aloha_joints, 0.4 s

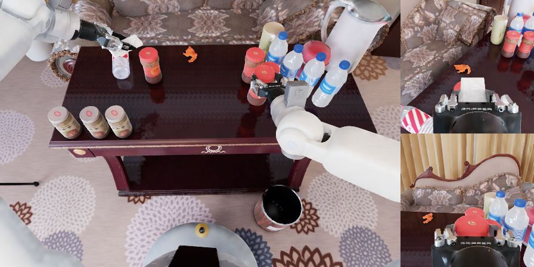R joints 51 32 -89 120 112 1 47, 628 -170 187, 93 14 -35, 14 -99 -1, 66. L joints 113 55 -52 -59 -106 13 53, 705 261 219, 47 -57 -67, -77 -63 0, 50. Camera 74 -1 764, 49 3 -87, 5 -100 0
[1.971, 0.962, -0.903, -1.024, -1.847, 0.230, 0.930, 0.48, 0.897, 0.557, -1.555, 2.087, 1.949, 0.011, 0.820, 0.64]

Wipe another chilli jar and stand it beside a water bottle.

[1.942, 0.928, -0.875, -1.019, -1.818, 0.230, 0.968, 0.06, 0.872, 0.494, -1.600, 2.073, 1.900, 0.048, 0.871, 0.24]
